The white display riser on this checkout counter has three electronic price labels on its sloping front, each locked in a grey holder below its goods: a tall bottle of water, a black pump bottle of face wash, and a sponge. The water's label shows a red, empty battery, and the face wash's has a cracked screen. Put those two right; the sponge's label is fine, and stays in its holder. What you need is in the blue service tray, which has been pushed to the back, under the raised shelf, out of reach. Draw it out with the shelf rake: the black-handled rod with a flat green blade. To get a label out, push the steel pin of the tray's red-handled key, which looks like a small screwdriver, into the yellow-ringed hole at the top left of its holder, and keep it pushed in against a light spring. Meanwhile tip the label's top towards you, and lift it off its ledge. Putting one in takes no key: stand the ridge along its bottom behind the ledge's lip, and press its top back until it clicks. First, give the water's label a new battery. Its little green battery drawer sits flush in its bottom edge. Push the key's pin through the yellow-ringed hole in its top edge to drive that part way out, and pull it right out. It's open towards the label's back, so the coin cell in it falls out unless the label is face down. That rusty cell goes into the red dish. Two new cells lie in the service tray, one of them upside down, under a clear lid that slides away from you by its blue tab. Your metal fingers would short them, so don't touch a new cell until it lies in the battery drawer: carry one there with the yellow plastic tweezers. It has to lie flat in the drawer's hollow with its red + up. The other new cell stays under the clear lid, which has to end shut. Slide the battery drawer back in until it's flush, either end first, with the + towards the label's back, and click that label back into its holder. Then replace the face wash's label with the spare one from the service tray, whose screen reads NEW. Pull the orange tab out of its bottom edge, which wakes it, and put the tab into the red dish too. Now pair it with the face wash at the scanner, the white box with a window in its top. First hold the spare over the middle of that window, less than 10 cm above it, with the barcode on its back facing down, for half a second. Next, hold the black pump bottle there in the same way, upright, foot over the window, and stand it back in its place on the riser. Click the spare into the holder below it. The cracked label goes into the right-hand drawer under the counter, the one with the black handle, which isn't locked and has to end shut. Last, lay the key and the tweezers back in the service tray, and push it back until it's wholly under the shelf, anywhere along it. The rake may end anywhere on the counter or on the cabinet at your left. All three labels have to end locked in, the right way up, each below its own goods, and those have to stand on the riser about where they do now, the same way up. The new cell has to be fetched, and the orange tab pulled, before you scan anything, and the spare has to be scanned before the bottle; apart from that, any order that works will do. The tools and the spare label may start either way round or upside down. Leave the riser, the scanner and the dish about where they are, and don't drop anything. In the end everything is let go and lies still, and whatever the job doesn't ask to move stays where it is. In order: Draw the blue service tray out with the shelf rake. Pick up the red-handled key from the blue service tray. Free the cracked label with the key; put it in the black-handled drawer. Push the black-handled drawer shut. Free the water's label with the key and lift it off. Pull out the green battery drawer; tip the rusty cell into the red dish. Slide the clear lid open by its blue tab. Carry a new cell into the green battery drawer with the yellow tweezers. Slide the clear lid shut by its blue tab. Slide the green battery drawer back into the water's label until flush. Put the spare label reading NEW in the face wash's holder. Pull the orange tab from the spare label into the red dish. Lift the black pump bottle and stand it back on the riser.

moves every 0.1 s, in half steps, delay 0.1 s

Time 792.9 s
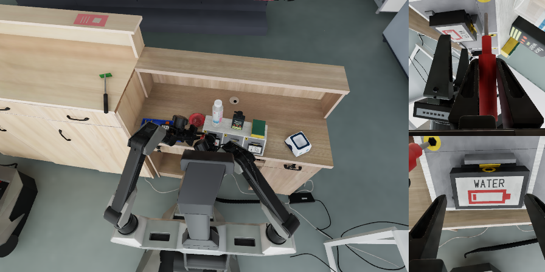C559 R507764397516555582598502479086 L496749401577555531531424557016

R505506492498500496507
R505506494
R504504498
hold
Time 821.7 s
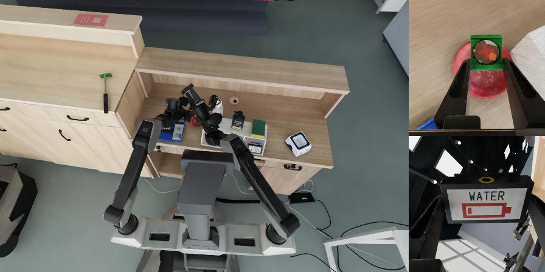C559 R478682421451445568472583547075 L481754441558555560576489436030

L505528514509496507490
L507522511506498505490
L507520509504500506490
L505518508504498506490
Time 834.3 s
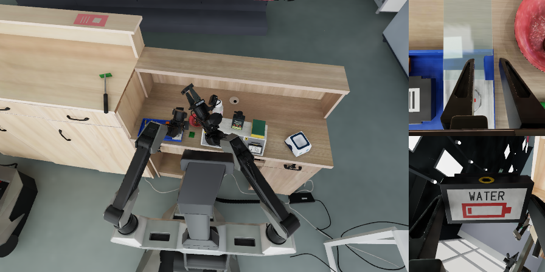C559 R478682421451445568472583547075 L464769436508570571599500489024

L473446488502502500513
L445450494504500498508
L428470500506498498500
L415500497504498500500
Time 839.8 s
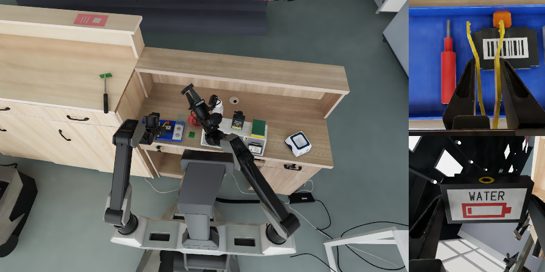C559 R478682421451445568472583547075 L435766424508572569599500489021

L559480489494502500500
L555484485492498501500
L555484487494500500500
L549482490496502500500
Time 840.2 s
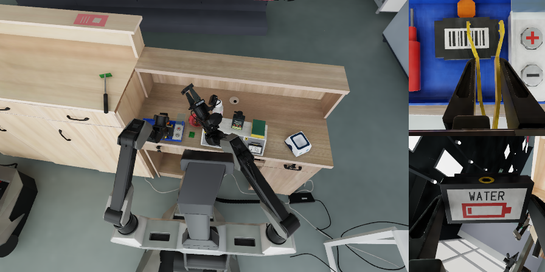C559 R478682421451445568472583547075 L447764420508576565599499488021

L538486493494500500500
L532486493
L528486496498500502500
L522488496
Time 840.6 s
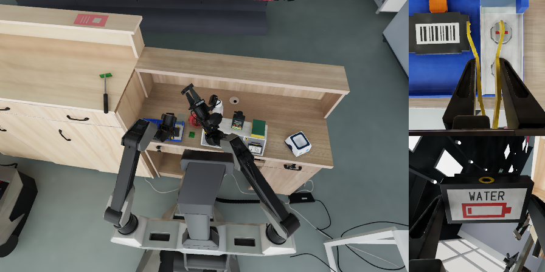C559 R478682421451445568472583547075 L453764418507579561599500488021

L516488501500500500500
L510496501
L506502502498500500500
L506506502
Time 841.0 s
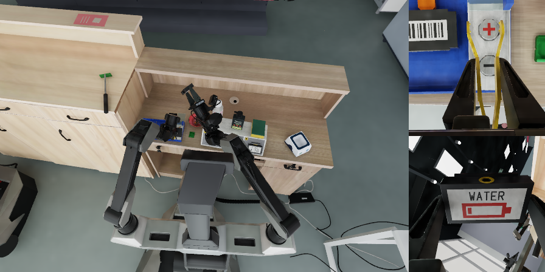C559 R478682421451445568472583547075 L456763417507579561599500488021

L506508500
L504508500
hold
hold
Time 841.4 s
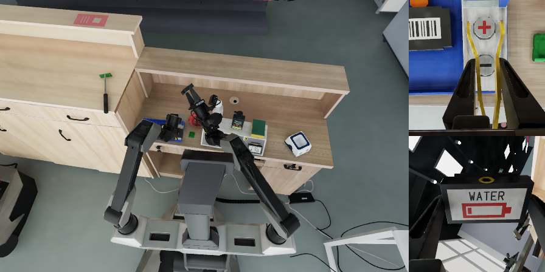C559 R478682421451445568472583547075 L457765417507580560599500488021

L498496502
L498496502
L500496502
hold
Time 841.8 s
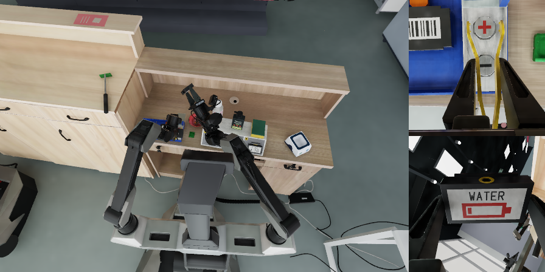C559 R478682421451445568472583547075 L457765417507580560599500488021

hold
L500504502
L500510506500500498500
L500512504
L498512502
L498512500
L498512498
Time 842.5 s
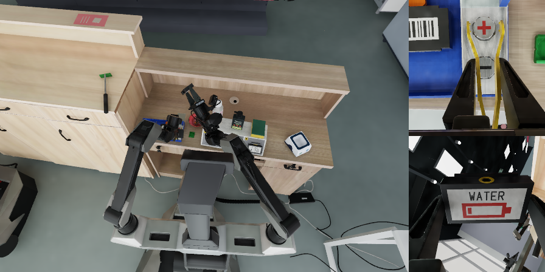C559 R478682421451445568472583547075 L457766418508579561599500488021

L498510498498500500494
L496508498496500500494
L496504500
hold
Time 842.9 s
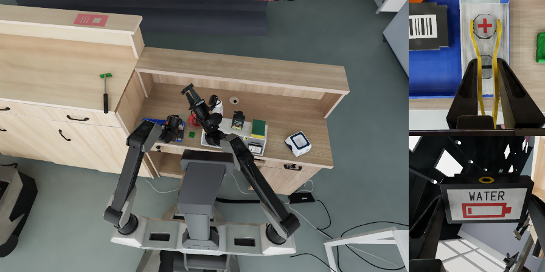C559 R478682421451445568472583547075 L457768417507580560599500488017

hold
hold
hold
hold
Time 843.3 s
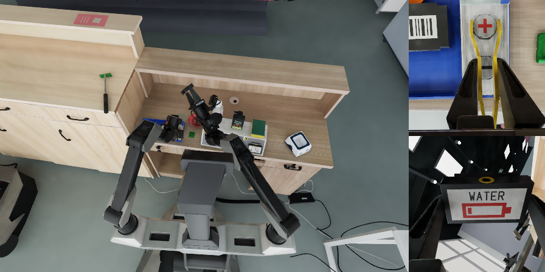C559 R478682421451445568472583547075 L457768417508580560599500488017

L498496500
L498488502
L500482502
L500480502502498500500
L506470502
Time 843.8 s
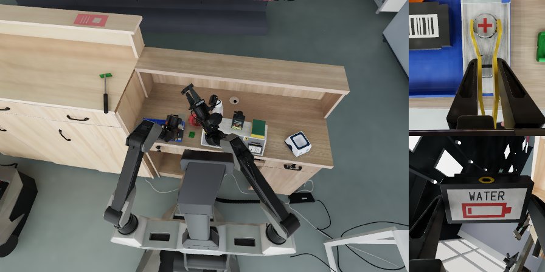C559 R478682421451445568472583547075 L457766417507580559599499488017

L510464497
L529470488502504500500
L549480482502506500500
L564492473500508500500
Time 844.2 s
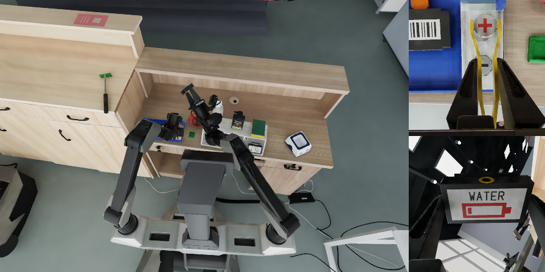C559 R478682421451445568472583547075 L460762416508580560599499488017

L566498469500508502500
L564498471502506502500
L558500471500506500500
L541498481
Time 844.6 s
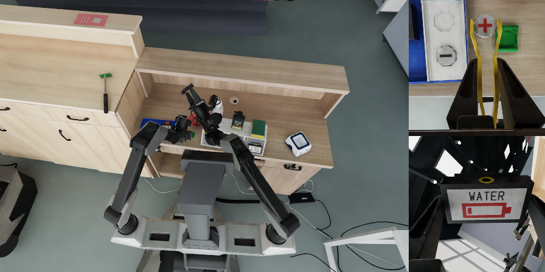C559 R478682421451445568472583547075 L471762411510580559599500484017

L529502488
L527508492502502500500
L521508492
L513512493
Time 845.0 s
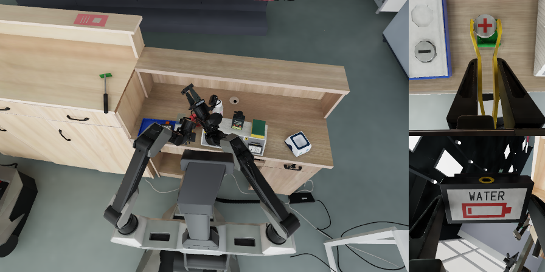C559 R478682421451445568472583547075 L475764409511580559599499483017

L506514496
L504516496
L501514492
L503512494
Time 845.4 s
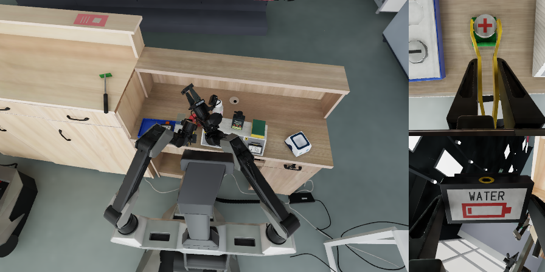C559 R478682421451445568472583547075 L476766409511580559599499483017

L504512496
L502514496500502502500
L502514496
L502508496
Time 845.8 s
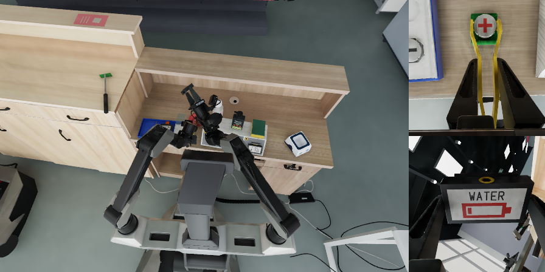C559 R478682421451445568472583547075 L476769409511580560599499483017

hold
hold
hold
hold
hold
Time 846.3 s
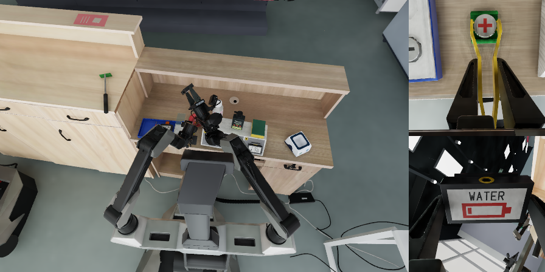C559 R478682421451445568472583547075 L476769409511580559599500483017

hold
hold
hold
hold
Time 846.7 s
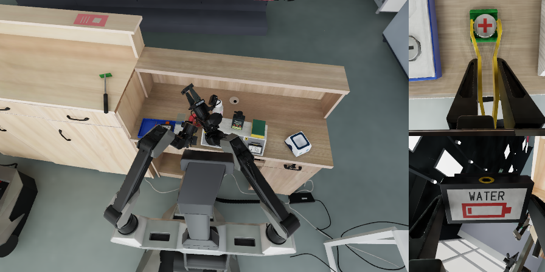C559 R478682421451445568472583547075 L476769408511580559598500482017

hold
L498500504
L497502508500496500500
L497504508
L498506506
L498510504
L498510502
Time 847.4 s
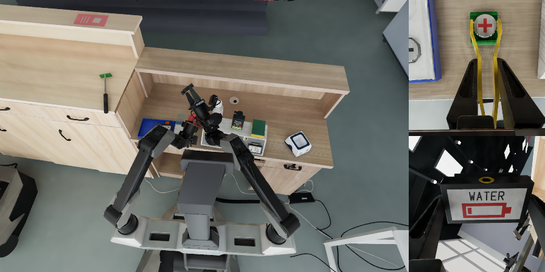C559 R478682421451445568472583547075 L476770409510580559599500483017

L498506504
L496502504
L496502504
L496500504
L496500504
L496500502
L498502502
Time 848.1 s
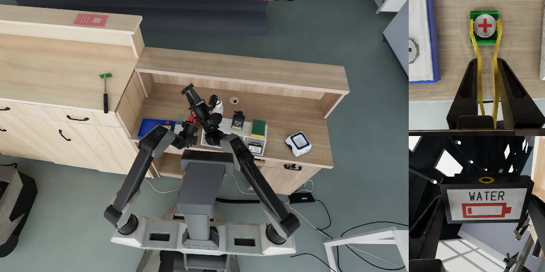C559 R478682421451445568472583547075 L476771409510580560599500484017

hold
hold
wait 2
L500498500500500500504
hold
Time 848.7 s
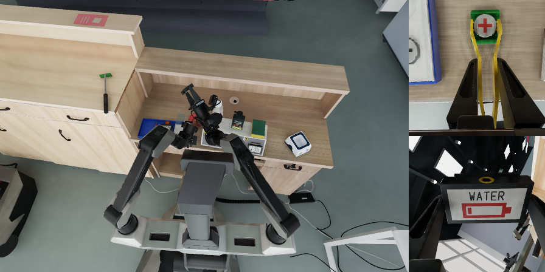C559 R478682421451445568472583547075 L476771409510580560599500484018

hold
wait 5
L500498498
L500494496500502500500
L500490496
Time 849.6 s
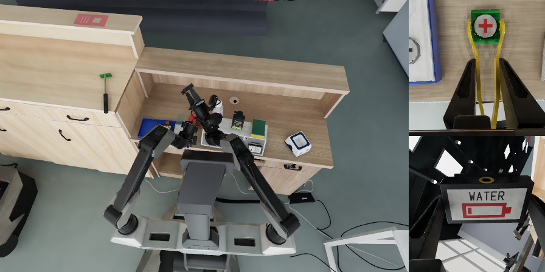C559 R478682421451445568472583547075 L476771409510580560599500484021

L500488498
L502484500
L504478500
L504482500
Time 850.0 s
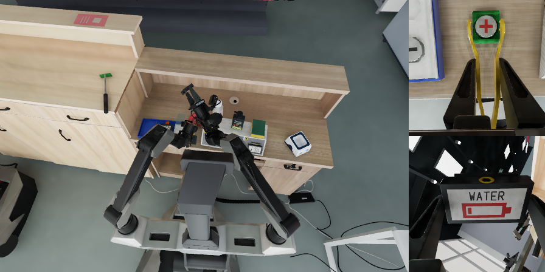C559 R478682421451445568472583547075 L475768409509580559599500484021

L504488502
L504496500
hold
hold
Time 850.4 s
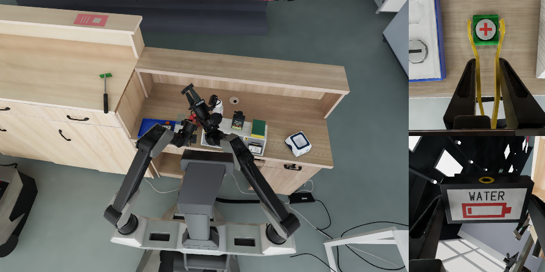C559 R478682421451445568472583547075 L476767409510580559599500484021

hold
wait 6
L496478502
L490456505
L465462519504498498500
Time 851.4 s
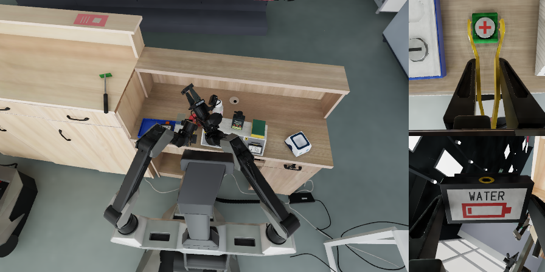C559 R478682421451445568472583547075 L475764409509581559599501483021

L442482531506498496500
L440506523
L433516518500496502500
L436510521
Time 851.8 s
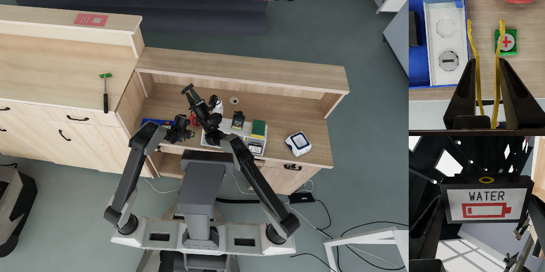C559 R478682421451445568472583547075 L467761414512578562598499483021

L437510519502498500500
L432508522504496500500
L431508520506498498500
L439508515
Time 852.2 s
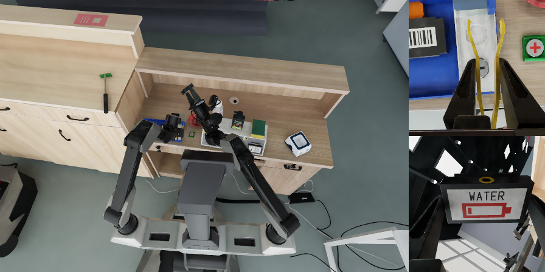C559 R478682421451445568472583547075 L456762418513576564598499482021

L431510518504494500500
L431510520506496500500
L437512515
L431514516504496500500
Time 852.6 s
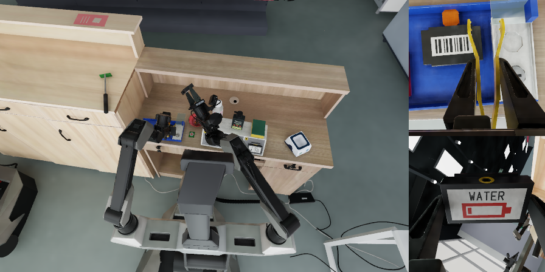C559 R478682421451445568472583547075 L446762422512573567599499484021

L431514518508498497500
L437514513506496500500
L431514512506494500500
L431512516510498497500
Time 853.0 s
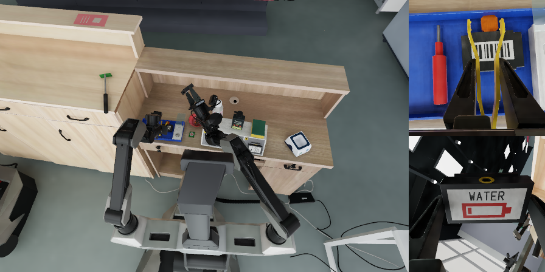C559 R478682421451445568472583547075 L435763426512569572599499484021

L437512513508496499500
L431516512506494500500
L433512514510498499500
L437510511508496499500
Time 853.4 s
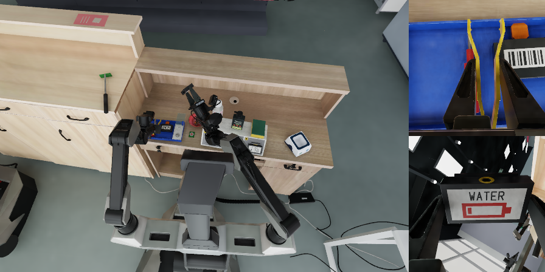C559 R478682421451445568472583547075 L425764429512564576599499485021

L429514510508494501500
L431512512512498501500
L444512507508496499500
L462526501
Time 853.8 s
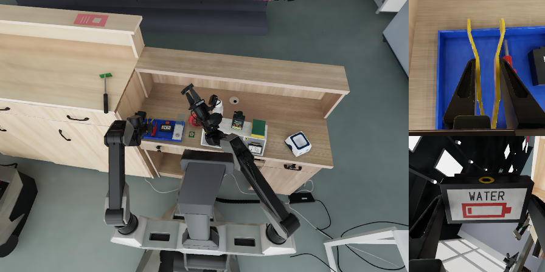C559 R478682421451445568472583547075 L411765432510557581599500487021

L486532499
L492540499
L492542497
L492532499
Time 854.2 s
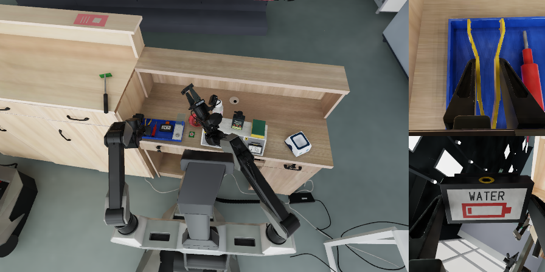C559 R478682421451445568472583547075 L410771432511557581599500487021

L492522499
L492510501502500500514
L494504500502500500514
L494504498500498500509
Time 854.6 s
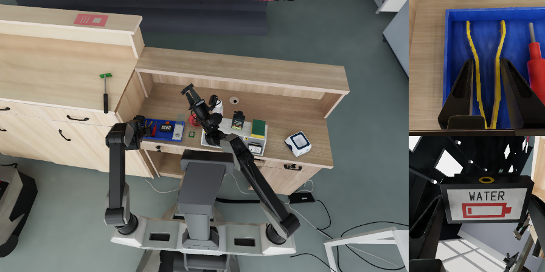C559 R478682421451445568472583547075 L410774432511557582599500487033

L494504498
L494504498
L494504498
L496504498
L496480494
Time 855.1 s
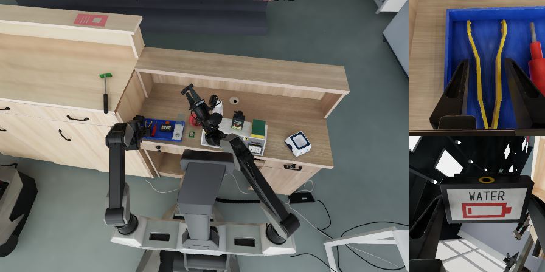C559 R478682421451445568472583547075 L410774432511557581599500487035

L499456492
L528450496496500500491
L554456504494500500491
L579470506492502501494
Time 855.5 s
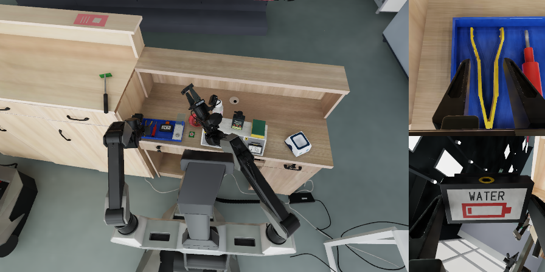C559 R478682421451445568472583547075 L411768431509559580599500489030

L587476505492504501500
L585480505492502501500
L585482505494502500500
L560486503
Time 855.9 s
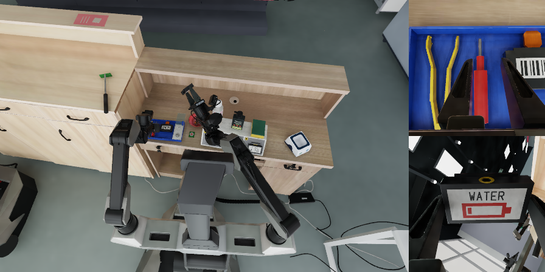C559 R478682421451445568472583547075 L427765432509565576599500489027

L560490501496502500500
L564492499492500501500
L586488501494502500500
L564490501
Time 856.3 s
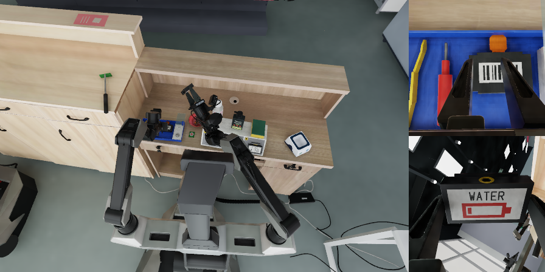C559 R478682421451445568472583547075 L439763432508568573599500489027

L560492501498502500500
L560496499494500500500
L576492500
L566492501
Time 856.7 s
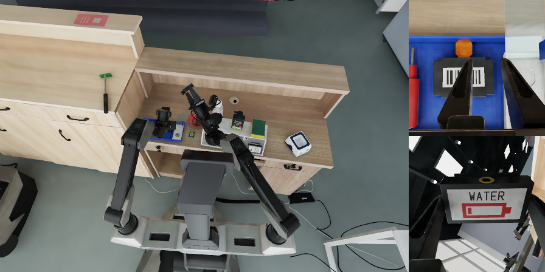C559 R478682421451445568472583547075 L450762432508569572599499489027

L548496498498502502500
L538498497
L536496499
L534496497
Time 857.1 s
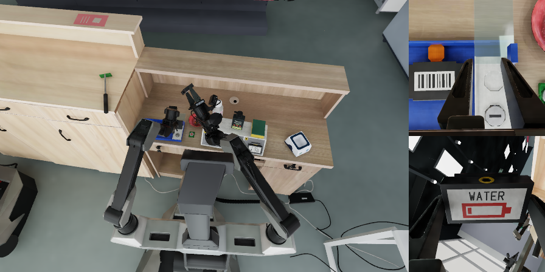C559 R478682421451445568472583547075 L458761432508570571599500489027

L526498498
L522498496
L522498498
L522498498
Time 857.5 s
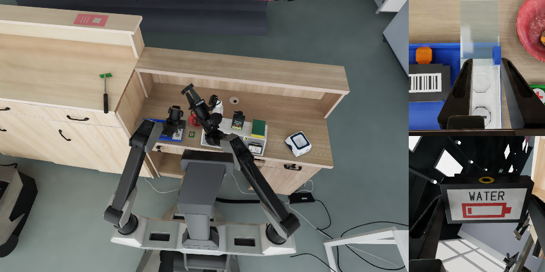C559 R478682421451445568472583547075 L461760432508570571599500489027

L522498498
L518498497
L512500497
L506500498
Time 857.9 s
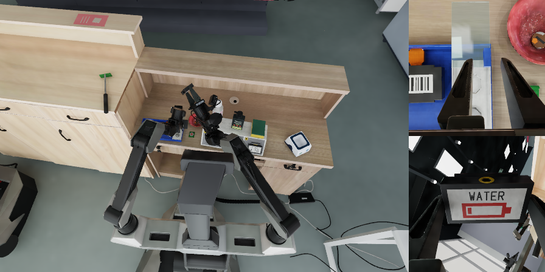C559 R478682421451445568472583547075 L464760432508570571599500488027

L504502498
L504500498
L504500498
L504500498
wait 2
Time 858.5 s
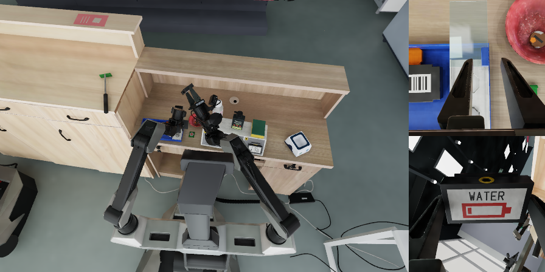C559 R478682421451445568472583547075 L464760431508570571599500488027

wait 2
L501516508
L501532514498500500500
L499538514
L497534512
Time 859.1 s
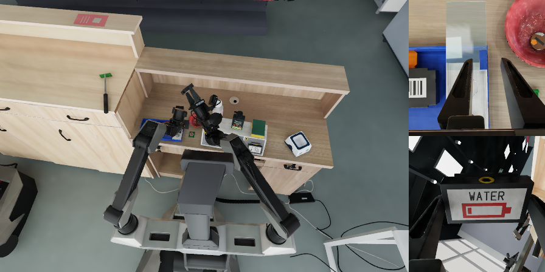C559 R478682421451445568472583547075 L465765433508571570599500488027

L495526514
L495522512
L495516506500500500474
L494508504500500500474
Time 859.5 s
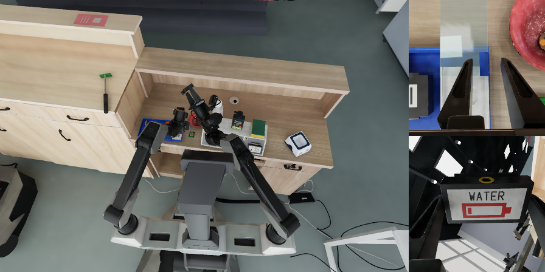C559 R478682421451445568472583547075 L465768434508571570599500489020

L496500504502500500486
L498500502500500500493
L498500502500500498493
L496500502500500498493
L497498486
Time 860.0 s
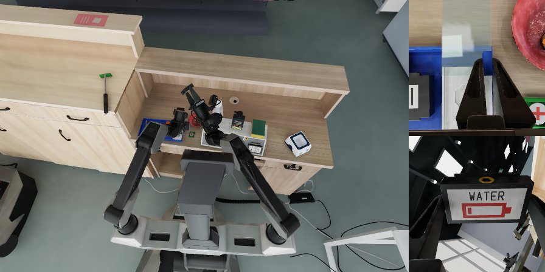C559 R478682421451445568472583547075 L465769435508571570599500488008

L496498470
L494500454
L494500448
L493500444
